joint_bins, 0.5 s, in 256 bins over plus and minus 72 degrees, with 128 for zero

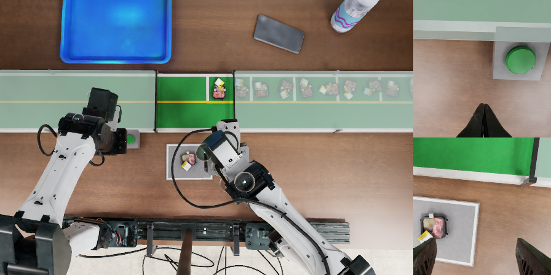R joints 41 75 47 -40 6 34, 232 -72 118, 35 16 -92, 11 -99 -13, 61. L joints -8 89 56 -59 -2 -10, 241 220 85, -5 3 -100, 3 -100 -3, 0. Camera 157 -17 998, 12 -2 -99, 2 -100 2

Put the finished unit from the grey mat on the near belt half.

139 176 170 102 121 138 166 128 129 128 127 128 128 0
